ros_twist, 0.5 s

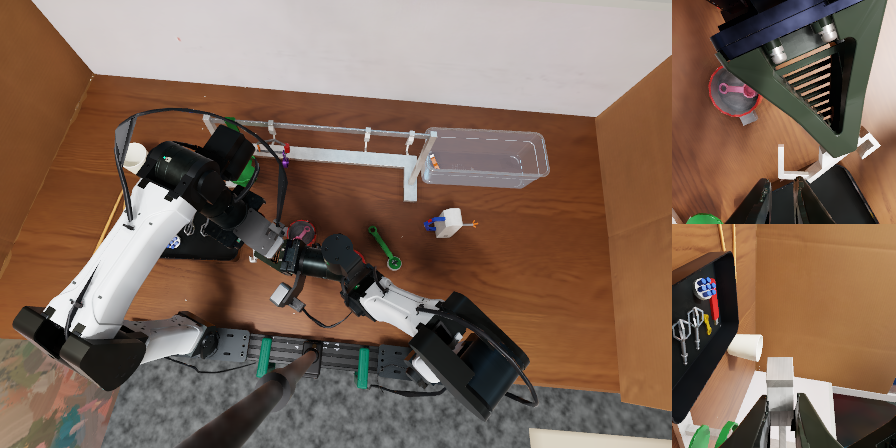R 185 119 194, 10 99 -13, -8 14 99, 11. L 213 126 241, -1 -25 -97, -88 46 -11, 10. Camera 17 -44 871, 34 2 -94, 10 -100 1

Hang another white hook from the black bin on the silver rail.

right_twist: {linear: {x: 0.000, y: 0.000, z: 0.000}, angular: {x: 0.00, y: 0.00, z: 0.00}}
right_gripper: {position: 0.000}
left_twist: {linear: {x: 0.001, y: 0.000, z: -0.002}, angular: {x: 0.00, y: 0.00, z: -0.01}}
left_gripper: {position: 0.009}
